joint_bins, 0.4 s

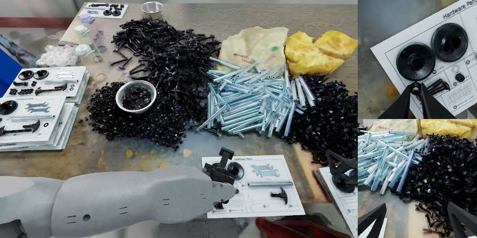R joints 29 -14 -25 120 -19 -29 15, 443 -447 157, 92 -1 -39, -2 -100 -1, 89. L joints 56 38 -97 -115 118 26 -60, 385 -24 60, 19 -23 -96, -45 -88 12, 16. Camera 324 124 640, 47 -1 -88, -1 -100 1

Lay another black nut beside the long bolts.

128 128 128 128 128 128 128 252 137 108 114 131 135 112 128 26
